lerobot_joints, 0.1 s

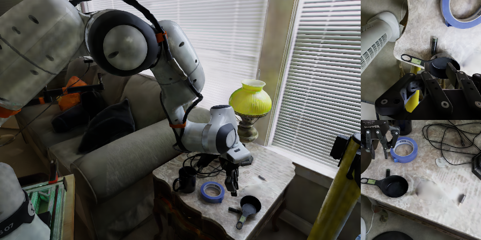R joints -1 51 3 -100 -36 156 79, 671 4 123, 15 -21 -97, 73 68 -3, 35. Camera 241 -444 717, 36 82 -45, 91 -41 0
{"j1.pos": -1.3, "j2.pos": 51.5, "j3.pos": 2.8, "j4.pos": -99.7, "j5.pos": -36.4, "j6.pos": 156.3, "j7.pos": 79.5, "grip.pos": 40}

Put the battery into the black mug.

{"j1.pos": -1.5, "j2.pos": 52.5, "j3.pos": 2.9, "j4.pos": -99.3, "j5.pos": -35.5, "j6.pos": 158.1, "j7.pos": 79.3, "grip.pos": 39}
